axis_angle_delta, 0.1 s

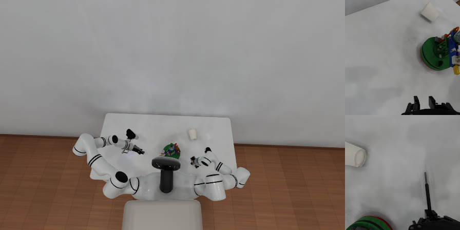R 245 -193 52, 20 18 -96, -81 -52 -26, 6. L 301 201 150, 10 -44 -89, -68 -68 26, 24. Camera -149 -22 1473, 50 0 -86, 1 -100 1

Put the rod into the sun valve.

right position: -0.6 0.9 0.2; rotation: 0.43 0.04 -0.90 9.4; gripper: 0.0
left position: 0.0 0.0 0.0; gripper: 2.3
